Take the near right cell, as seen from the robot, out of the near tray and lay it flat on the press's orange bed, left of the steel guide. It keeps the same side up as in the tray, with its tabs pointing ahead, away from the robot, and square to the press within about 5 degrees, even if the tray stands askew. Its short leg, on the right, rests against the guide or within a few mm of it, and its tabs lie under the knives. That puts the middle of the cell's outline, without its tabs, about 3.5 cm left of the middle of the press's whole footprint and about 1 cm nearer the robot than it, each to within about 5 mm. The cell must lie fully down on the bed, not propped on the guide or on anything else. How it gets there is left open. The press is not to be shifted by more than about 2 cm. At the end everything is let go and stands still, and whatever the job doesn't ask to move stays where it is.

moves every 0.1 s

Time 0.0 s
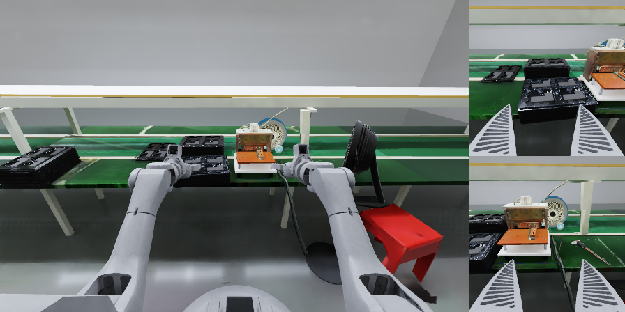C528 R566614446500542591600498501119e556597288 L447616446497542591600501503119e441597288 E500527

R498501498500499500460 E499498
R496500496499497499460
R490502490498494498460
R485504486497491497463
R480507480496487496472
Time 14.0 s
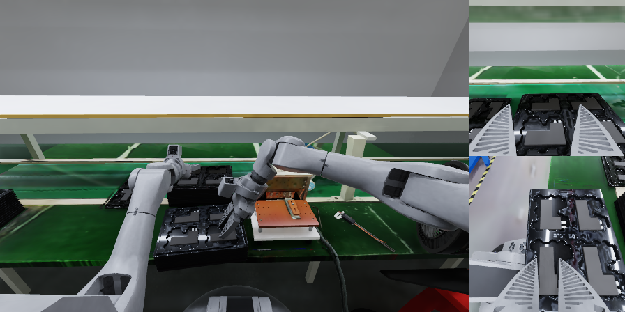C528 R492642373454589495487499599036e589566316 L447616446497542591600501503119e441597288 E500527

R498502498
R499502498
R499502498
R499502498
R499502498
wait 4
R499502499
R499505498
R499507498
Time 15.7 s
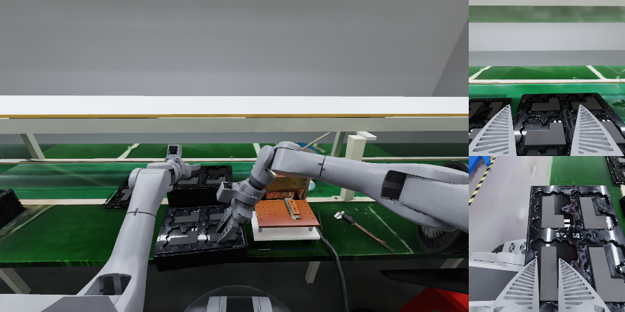C528 R491646372453588494487499599036e589567316 L447616446497542591600501503119e441597288 E500527

R502501502
R502501502
R502500502
R502500501
hold
R502500501
R502500501
hold
R501500501499500499463
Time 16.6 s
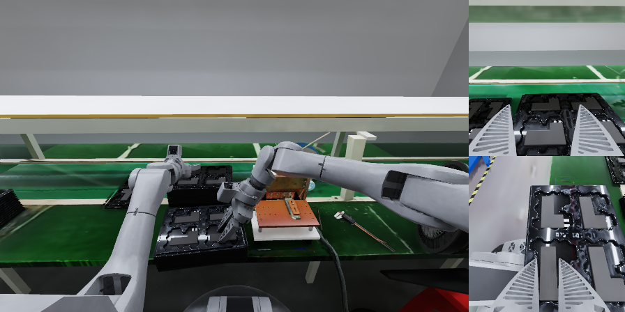C528 R491646372454588494487499599032e589567316 L447616446497542591600501503119e441597288 E500527

R501500501499500499463
R499500501500500500472
R500500500500500500472
R500500500500500500472
R500493500
R500487500
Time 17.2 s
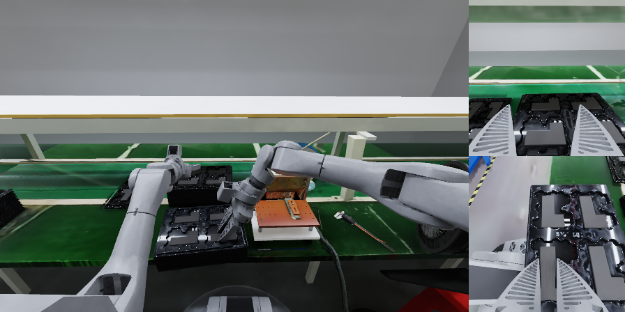C528 R491646372454589494487500599028e589566317 L447616446497542591600501503119e441597288 E500527

R506477503
R510469507
R525467515501502501490
R538468519500503501490
R552475524500503500490e530477496
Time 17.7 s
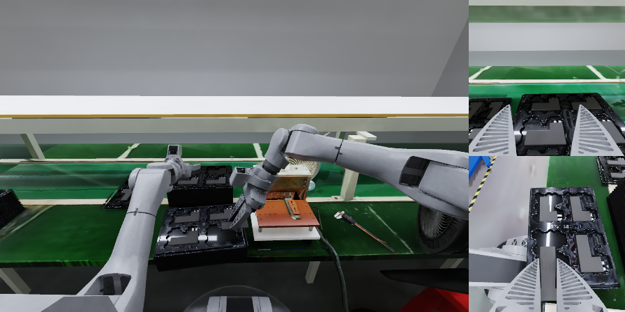C528 R504634376454589494489501599028e597560317 L447616446497542591600501503119e441597288 E500527

R558480528501503501490e530477494
R563489530501504500490
R563496528501504500490
R556500524500503500490
R550502521500503500490
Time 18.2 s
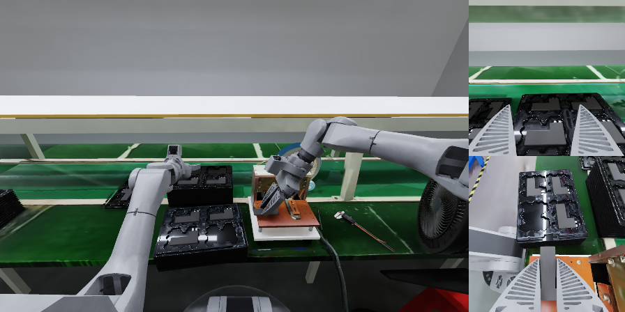C528 R533631389454589497495500600028e607553313 L447616446497542591600501503119e441597288 E500527

R534501515
R521501509e506489500
R509500504e505490501
R502491508
R498494504
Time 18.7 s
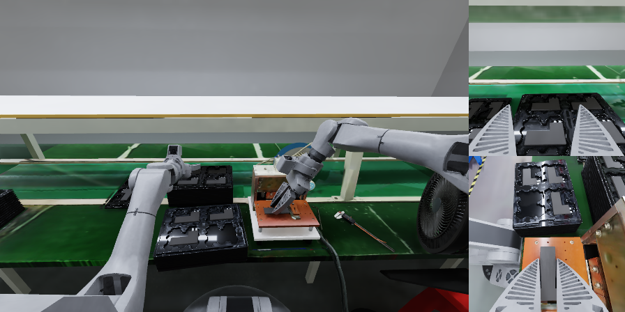C528 R541632392455589497496501600028e609551313 L447616446497542591600501503119e441597288 E500527

R497495502
R497495502
R497496502
R497496501
R498497501
hold
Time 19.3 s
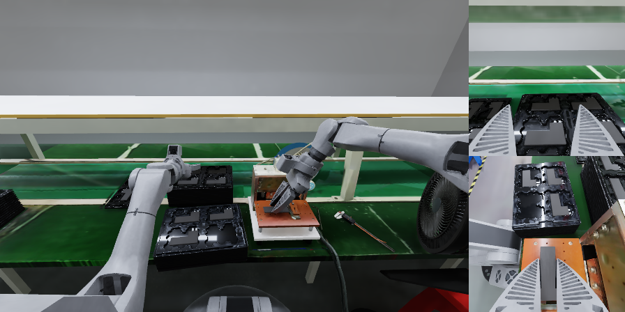C528 R541631392454589498496500600028e608551313 L447616446497542591600501503119e441597288 E500527

hold
hold
R499501503
R499503507
R499506507
R500508506e496496504
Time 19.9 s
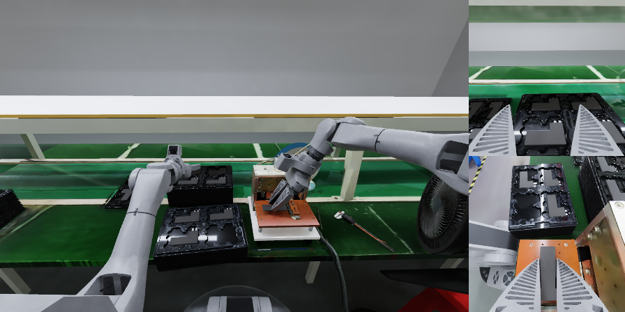C528 R540632395453588498496500600028e606551315 L447616446497542591600501503119e441597288 E500527

R501509504e498495503
R502504506
R503505503
R504508500
R504507498
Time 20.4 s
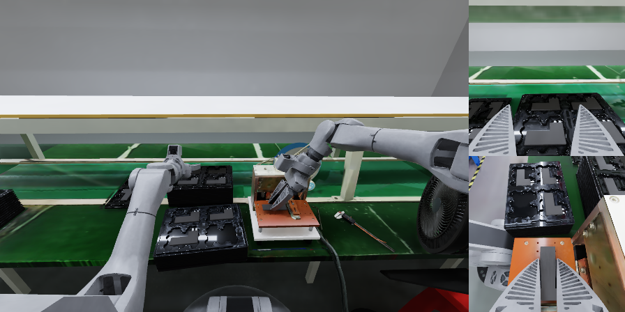C528 R541633397453588499496499600028e605550316 L447616446497542591600501503119e441597288 E500527

R504507497e504495499
R504507497e505494499
R503500502
hold
R502503498
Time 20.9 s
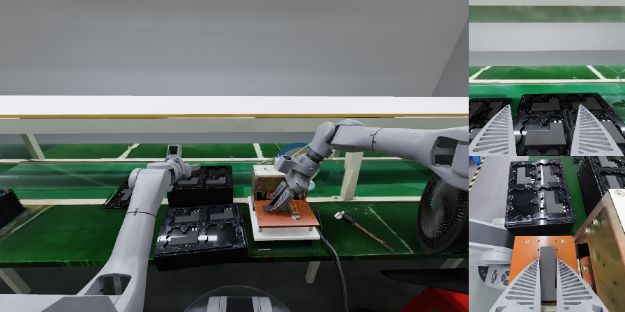C528 R541635397453588498495500600028e605549316 L447616446497542591600501503119e441597288 E500527

R502503498
R502503498
R501502499
hold
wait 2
R500500500501501500514
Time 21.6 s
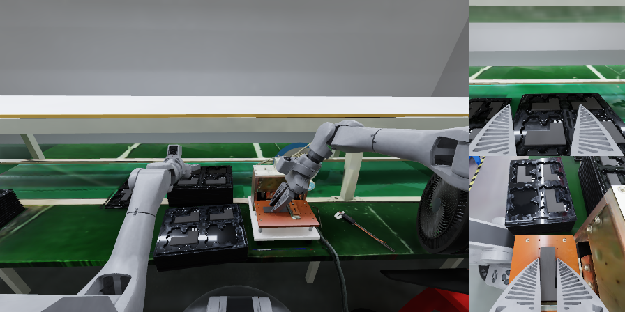C528 R542635397454589498495500600028e605549316 L447616446497542591600501503119e441597288 E500527

R500500500501501500510
R502501499500500500509
hold
hold
hold
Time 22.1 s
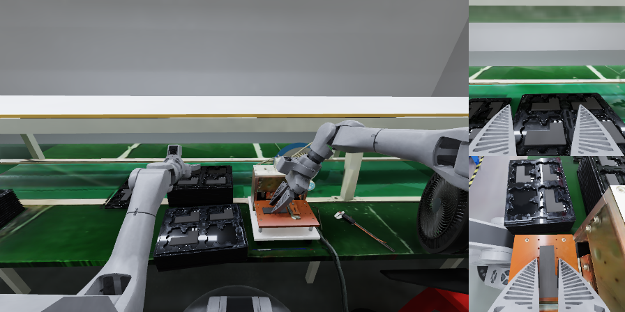C528 R542635397454589499496499600036e606548316 L447616446497542591600501503119e441597288 E500527

R500497500500500498500
R500494500500500496500
R502494498501500490492
R505496494501500486492
R506496491501500483485
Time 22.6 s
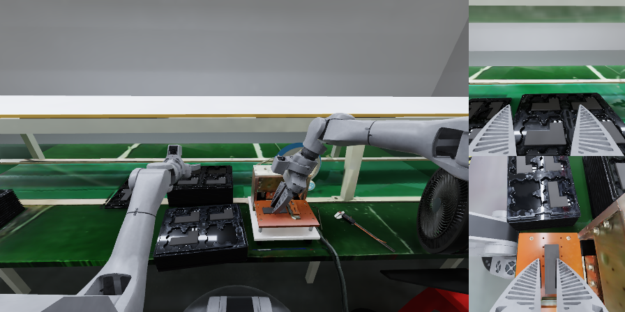C528 R543634393468595498496501600025e605544318 L447616446497542591600501503119e441597288 E500527

R508497489502500480490e492472511
R507498489502500481500e488472512
R504494491502499483500
R502499495502499487500
R501504499502500490500
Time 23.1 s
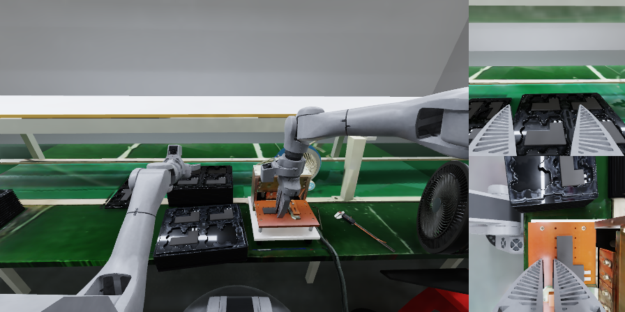C528 R546636388496600500496500600017e600535323 L447616446497542591600501503119e441597288 E500527

R501505501501500494500
R499504502501500497500e491493505
R501502503e495493503
R499497504
R499499502
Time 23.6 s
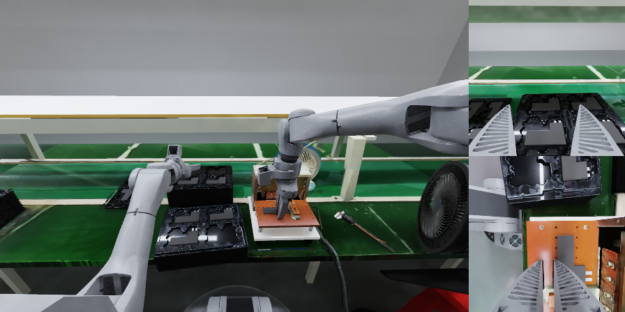C528 R546637388500600500496500600017e597533324 L447616446497542591600501503119e441597288 E500527

hold
hold
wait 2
R500500500500500500512
R500500500500500500512
R500500500500500500521
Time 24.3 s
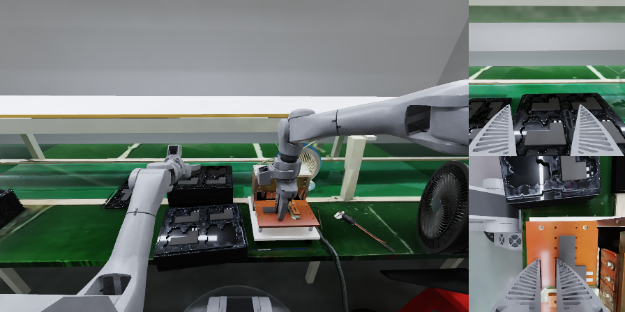C528 R546637388500600501496499600031e597533325 L447616446497542591600501503119e441597288 E500527

R500500500500499500516
R500500500500500500521e498493502
R500499500500500500515e497492502
R500500500500500500508 B500500500
R500500500
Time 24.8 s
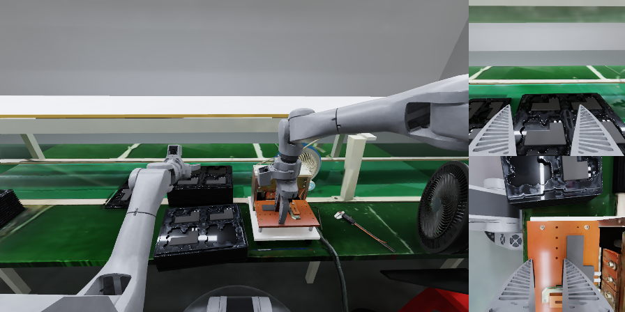C528 R546637388500600500496500600054e596531325 L447616446497542591600501503119e441597288 E500527

hold
hold
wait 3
R500499499
R500499500
hold
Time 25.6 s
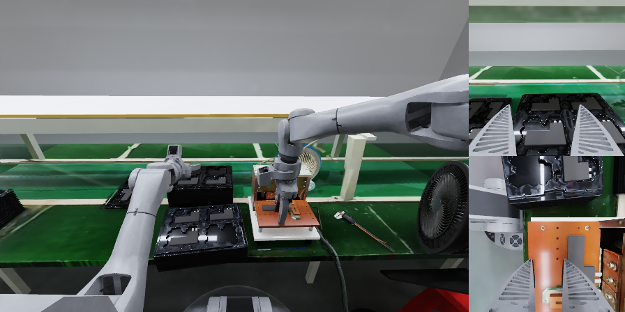C528 R546638387500600500495500600054e597531325 L447616446497542591600501503119e441597288 E500527

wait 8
R500499500500501500510
R500499500500501500510
R500500500500500500512
R499500500500500500508
R499500500500500500505
